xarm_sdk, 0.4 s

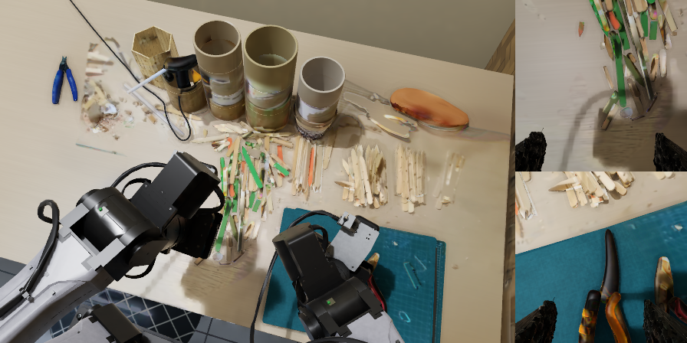R 263 -73 79, 61 -11 -78, -20 -98 -2, 60. L 213 170 150, 37 0 -93, 0 -100 -1, 70. Camera 60 2 802, 38 13 -91, 33 -94 0
right.set_servo_cartesian([263.5, -73.5, 79.3, -178.2, -38.5, -13.0])
right.set_gripper_position(541)
left.set_servo_cartesian([212.9, 169.8, 150.1, -179.7, -21.4, -0.2])
left.set_gripper_position(630)

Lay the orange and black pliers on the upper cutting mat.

right.set_servo_cartesian([261.5, -113.9, 137.9, -179.9, -37.6, -12.1])
right.set_gripper_position(543)
left.set_servo_cartesian([213.2, 170.0, 150.2, -179.7, -21.4, -0.3])
left.set_gripper_position(629)
